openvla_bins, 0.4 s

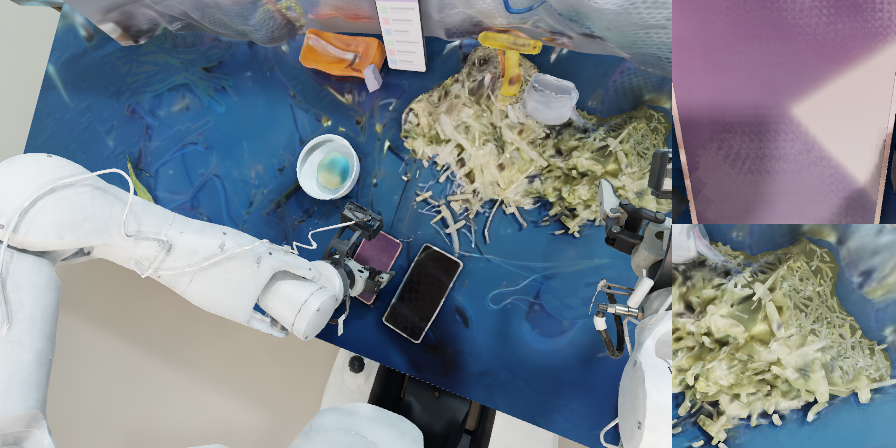R 351 -42 438, 33 -76 55, 91 10 -41, 120. L 65 77 801, 50 -12 85, 79 46 -40, 77. Camera 775, -40 -10 -91

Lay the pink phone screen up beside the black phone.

128 128 128 128 128 128 255 96 109 88 128 128 128 194
